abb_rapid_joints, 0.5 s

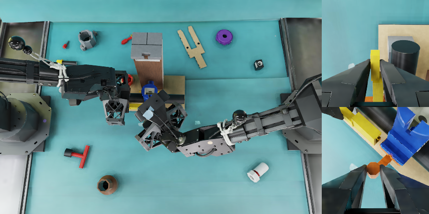R joints 12 25 9 -55 46 97, 7 45 70, 50 47 -73, 67 -74 -2, 13. L joints 8 6 26 179 -59 10, 42 130 67, -2 2 -100, 100 -4 -3, 9. Camera -158 -3 784, 26 2 -96, 0 -100 -2
T_ROB_R: MoveAbsJ [12.3,25.0,9.1,-54.7,46.4,97.4], vmax, fine, tool0;
T_ROB_R: g_MoveTo 13.2;
T_ROB_L: MoveAbsJ [8.0,5.6,26.2,179.4,-59.3,9.7], vmax, fine, tool0;
T_ROB_L: g_MoveTo 9.1;

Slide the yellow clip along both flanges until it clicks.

T_ROB_R: g_MoveTo 0.0;
T_ROB_L: MoveAbsJ [7.6,6.5,25.0,179.5,-59.5,9.2], vmax, fine, tool0;
T_ROB_L: g_MoveTo 0.0;
